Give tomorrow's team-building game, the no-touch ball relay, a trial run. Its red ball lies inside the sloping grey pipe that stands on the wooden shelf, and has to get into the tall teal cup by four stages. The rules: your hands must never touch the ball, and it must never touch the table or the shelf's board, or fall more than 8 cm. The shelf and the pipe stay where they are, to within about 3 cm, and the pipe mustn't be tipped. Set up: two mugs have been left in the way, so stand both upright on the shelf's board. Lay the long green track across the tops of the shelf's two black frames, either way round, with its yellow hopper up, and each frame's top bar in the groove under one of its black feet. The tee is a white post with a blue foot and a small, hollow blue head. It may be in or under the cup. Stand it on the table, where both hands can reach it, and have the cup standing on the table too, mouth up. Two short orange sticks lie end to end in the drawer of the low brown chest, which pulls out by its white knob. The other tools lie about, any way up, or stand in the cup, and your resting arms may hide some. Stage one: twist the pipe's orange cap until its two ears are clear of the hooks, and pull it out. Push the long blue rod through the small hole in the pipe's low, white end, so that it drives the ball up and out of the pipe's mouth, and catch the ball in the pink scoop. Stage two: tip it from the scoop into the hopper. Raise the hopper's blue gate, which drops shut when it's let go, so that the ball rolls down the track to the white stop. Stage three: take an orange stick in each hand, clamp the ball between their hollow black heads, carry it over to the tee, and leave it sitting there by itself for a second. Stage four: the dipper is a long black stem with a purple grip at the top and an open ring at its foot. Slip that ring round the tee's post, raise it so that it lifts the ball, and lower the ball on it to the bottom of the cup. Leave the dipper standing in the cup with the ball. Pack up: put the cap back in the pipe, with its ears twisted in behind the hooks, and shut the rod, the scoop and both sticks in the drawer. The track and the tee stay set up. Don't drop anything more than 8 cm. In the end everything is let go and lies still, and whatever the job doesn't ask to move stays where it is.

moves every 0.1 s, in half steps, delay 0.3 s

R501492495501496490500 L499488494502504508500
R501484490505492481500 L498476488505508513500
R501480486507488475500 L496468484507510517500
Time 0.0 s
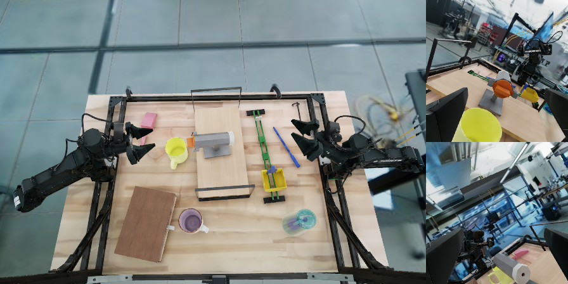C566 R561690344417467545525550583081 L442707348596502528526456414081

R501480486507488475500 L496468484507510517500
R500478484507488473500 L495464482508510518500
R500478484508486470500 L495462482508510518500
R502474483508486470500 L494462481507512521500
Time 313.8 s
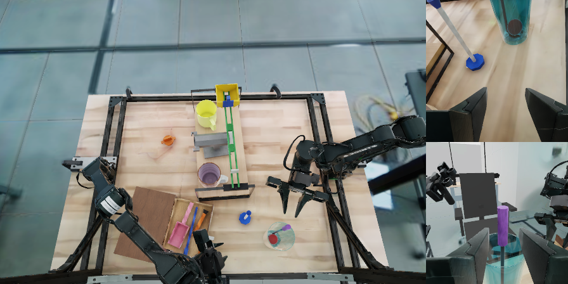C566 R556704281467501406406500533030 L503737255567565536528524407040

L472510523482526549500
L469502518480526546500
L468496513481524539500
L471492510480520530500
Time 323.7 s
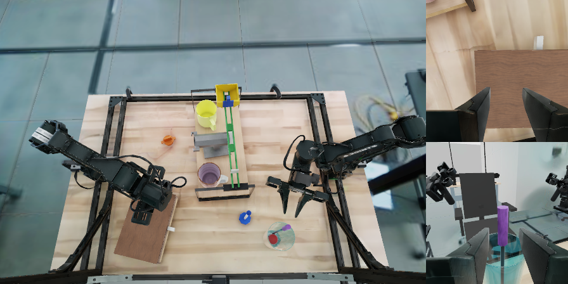C566 R556704281467501406406500533030 L446720294512599496479499402034

L534516568502484503500
L539522588503478505500
L538528607503474505500
L529530624503472505500
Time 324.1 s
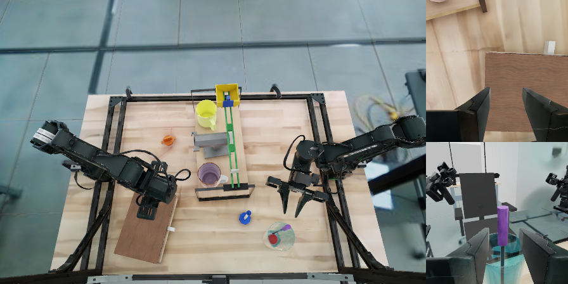C566 R556704281467501406406500533030 L451722302511599498486499401034

L518532632501472506500
L505534638500470507500
L491534637500470507500
L480532631499470505500
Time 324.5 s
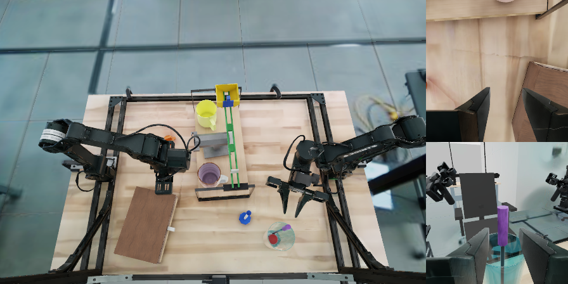C566 R556704281467501406406500533030 L457727323507600501503500400034

L469532619499474505500
L464528603499476505500
L464524583498480504500
L470518561498486504500
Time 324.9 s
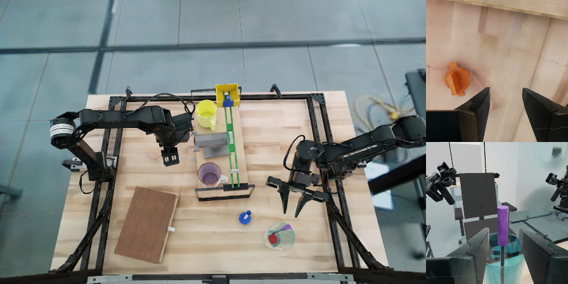C566 R556704281467501406406500533030 L454734353503600501526500403034

L480512534497492502500
L492504514
hold
hold
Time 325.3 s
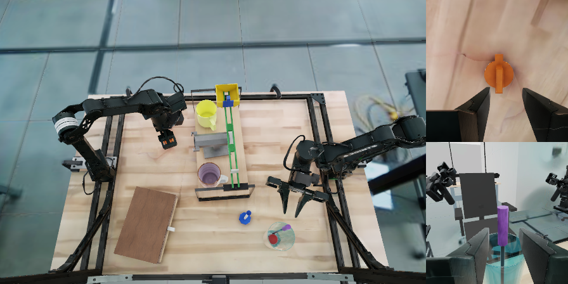C566 R556704281467501406406500533030 L448738365500600499536499407034

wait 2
L502512499
L502522496
L501528497
L502528499
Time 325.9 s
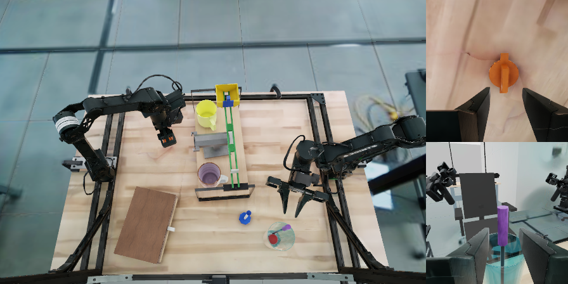C566 R556704281467501406406500533030 L448739366500600499537499407034

L502528499500502500500
L500526500
L500526500
L500528500
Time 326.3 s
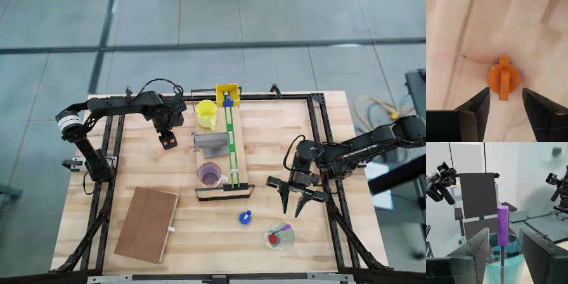C566 R556704281467501406406500533030 L448744365500600499536499407034

L500524500
L500520500
L500510500501500502466
L500504500500500500466
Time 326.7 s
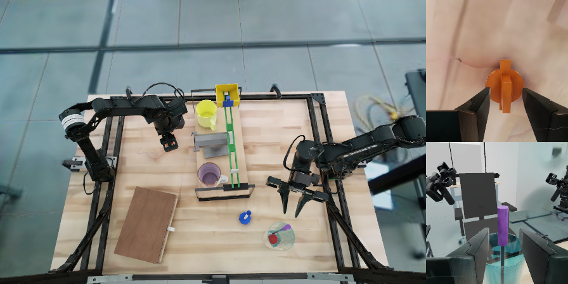C566 R556704281467501406406500533030 L448749365500600499536499407034

L500500500500500500479
L499500498500500500494
L500500500500500500493
L499500498500500500493
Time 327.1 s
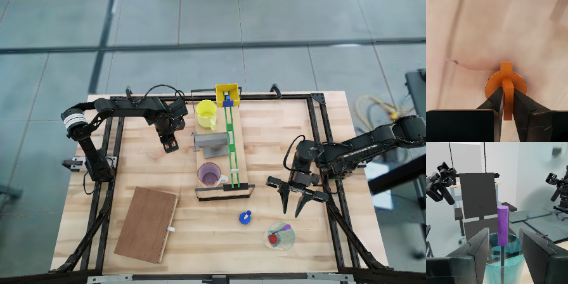C566 R556704281467501406406500533030 L448751365500600499536499407008

L500482500
L502462499502502496493
L510452497510508485493
L518454495516512475493
L521470493517514469493
L523486492517516469493
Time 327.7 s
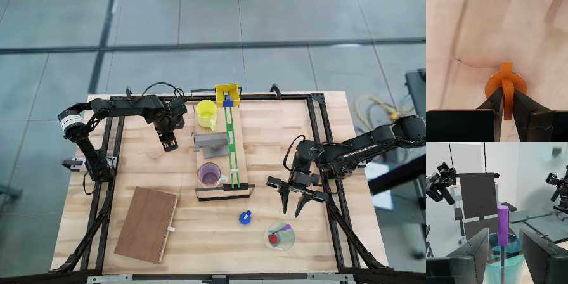C566 R556704281467501406406500533030 L448746365503600500535499406008

L525494491519518469493
L526494490519518469493
L525492488518516467493
L524492489518516467493
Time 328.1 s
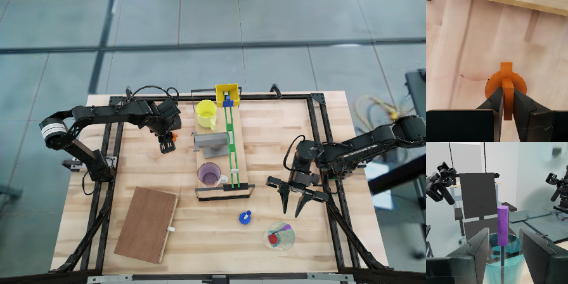C566 R556704281467501406406500533030 L453741363526596512524505403008

L523492487519518469493
L522490485521518468493
L519488485521516468493
L517488486519516469493
